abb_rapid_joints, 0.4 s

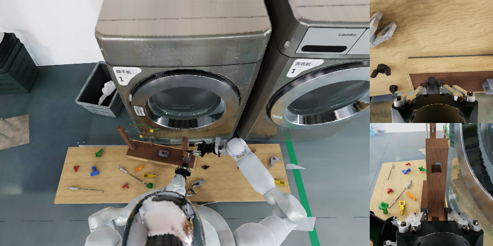R joints -32 48 -11 85 24 -11 -53, 495 -37 329, 19 86 -47, 98 -22 1, 30. L joints 42 -68 38 -94 120 -18 54, 451 -32 174, 68 -19 -71, 24 97 -3, 17. Camera 41 -41 1491, 47 1 -88, -3 -100 -2
T_ROB_R: MoveAbsJ [-32.1,47.6,-11.0,85.1,24.5,-11.5,-52.6], vmax, fine, tool0;
T_ROB_R: g_MoveTo 30.0;
T_ROB_L: MoveAbsJ [42.0,-67.6,37.8,-93.7,119.9,-18.4,53.7], vmax, fine, tool0;
T_ROB_L: g_MoveTo 17.2;

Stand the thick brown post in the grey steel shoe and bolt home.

T_ROB_R: MoveAbsJ [-32.2,47.5,-11.3,84.9,24.2,-11.9,-52.6], vmax, fine, tool0;
T_ROB_R: g_MoveTo 0.0;
T_ROB_L: MoveAbsJ [41.1,-67.8,37.4,-93.0,120.3,-18.0,53.5], vmax, fine, tool0;
T_ROB_L: g_MoveTo 0.0;
